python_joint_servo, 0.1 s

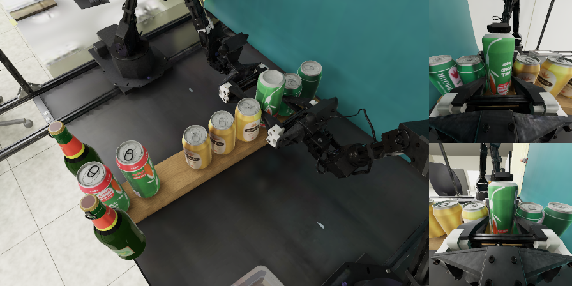R joints -32 25 41 -32 -70 12, 166 -3 123, 3 100 1, 100 -3 2, 63. L joints 38 26 45 42 -75 -12, 167 37 111, -3 -100 -2, -100 3 0, 63. Camera -245 -313 699, 32 45 -83, 79 -62 -3
right.servo_j([-0.558, 0.444, 0.711, -0.561, -1.225, 0.209])
right.gripper.move(0.063)
left.servo_j([0.659, 0.450, 0.791, 0.731, -1.303, -0.215])
left.gripper.move(0.063)

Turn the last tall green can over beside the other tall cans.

right.servo_j([-0.556, 0.457, 0.715, -0.551, -1.227, 0.210])
right.gripper.move(0.050)
left.servo_j([0.657, 0.446, 0.778, 0.735, -1.305, -0.216])
left.gripper.move(0.050)
